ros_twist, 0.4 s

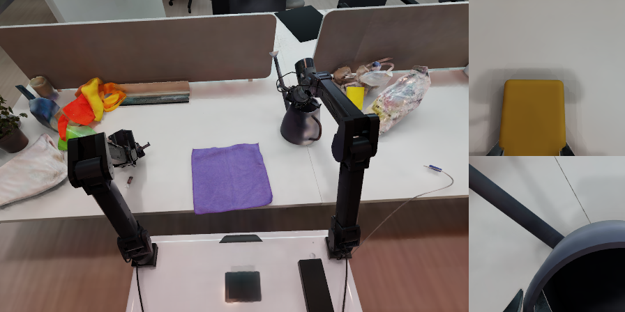R 532 -232 159, 55 4 -83, -40 -86 -30, 9. L 407 448 11, 56 39 -73, 58 -81 1, 33. Camera -194 7 847, 57 0 -82, -3 -100 -3

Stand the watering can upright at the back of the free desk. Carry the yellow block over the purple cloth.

right_twist: {linear: {x: 0.001, y: -0.001, z: 0.000}, angular: {x: 0.00, y: 0.00, z: 0.00}}
right_gripper: {position: 0.028}
left_twist: {linear: {x: -0.001, y: 0.001, z: 0.030}, angular: {x: 0.01, y: 0.00, z: 0.01}}
left_gripper: {position: 0.000}
